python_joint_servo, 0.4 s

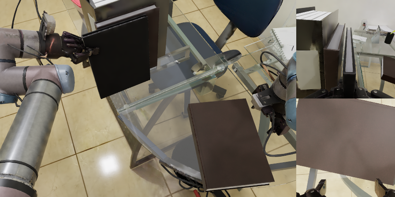R joints 50 -92 122 -121 -89 -305, 412 -476 125, 0 0 -100, 100 -8 0, 87. L joints 71 -41 58 -141 -144 -134, 791 -54 248, 4 -86 -50, -99 -10 8, 18. Camera 204 -3 871, 48 -19 -86, -38 -92 -1
right.servo_j([0.874, -1.600, 2.135, -2.105, -1.559, -5.322])
right.gripper.move(0.087)
left.servo_j([1.238, -0.710, 1.020, -2.458, -2.512, -2.336])
left.gripper.move(0.018)

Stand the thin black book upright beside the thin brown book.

left.servo_j([1.237, -0.709, 1.020, -2.458, -2.511, -2.336])
left.gripper.move(0.000)
